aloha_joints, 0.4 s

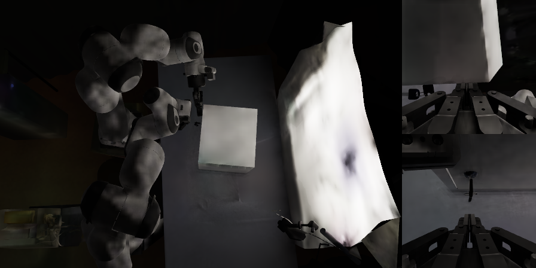R joints 28 19 38 -124 -46 136 61, 286 250 144, 33 -4 -94, -13 -99 0, 1. L joints 14 4 24 -145 -53 89 30, 348 269 215, 7 -94 -32, -15 -33 93, 1. Camera 345 -128 1499, 0 23 -97, 100 -4 0
[0.236, 0.067, 0.420, -2.523, -0.920, 1.547, 0.523, 0.02, 0.480, 0.332, 0.666, -2.169, -0.807, 2.375, 1.068, 0.02]

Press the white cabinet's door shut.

[0.236, 0.067, 0.420, -2.523, -0.920, 1.547, 0.523, 0.00, 0.477, 0.307, 0.665, -2.183, -0.797, 2.378, 1.050, 0.01]
